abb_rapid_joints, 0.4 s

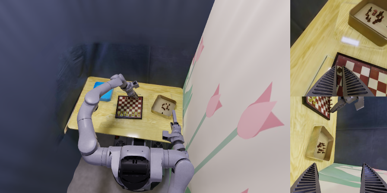R joints -152 16 14 -164 -81 21 25, 369 -254 213, 94 2 -34, 34 2 94, 119. L joints -4 23 109 -59 -58 34 -43, 652 35 56, 15 -39 -91, -94 -33 -1, 13. Camera -187 -29 1333, 55 -1 -83, 2 -100 3
T_ROB_R: MoveAbsJ [-152.1,16.4,14.4,-163.8,-81.3,21.4,25.1], vmax, fine, tool0;
T_ROB_R: g_MoveTo 118.8;
T_ROB_L: MoveAbsJ [-3.5,23.3,109.2,-58.5,-58.2,34.4,-42.5], vmax, fine, tool0;
T_ROB_L: g_MoveTo 13.5;

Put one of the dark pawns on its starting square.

T_ROB_L: MoveAbsJ [-3.8,26.2,100.1,-74.5,-72.9,47.7,-19.9], vmax, fine, tool0;
T_ROB_L: g_MoveTo 13.1;
